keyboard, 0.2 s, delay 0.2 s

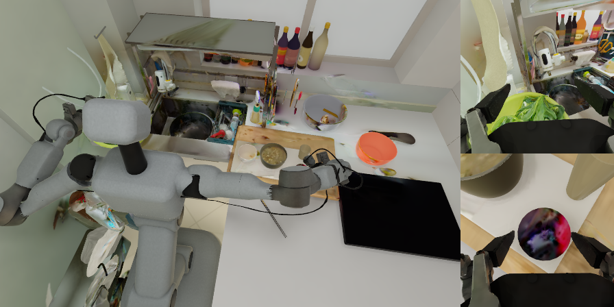R 375 1074 634, -18 87 46, 93 0 37, 94. L -585 813 896, 39 26 88, 91 1 -41, 100. Camera 1336, 0 82 57, 100 0 0

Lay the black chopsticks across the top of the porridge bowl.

R> d3 r39 s19 k2 x15
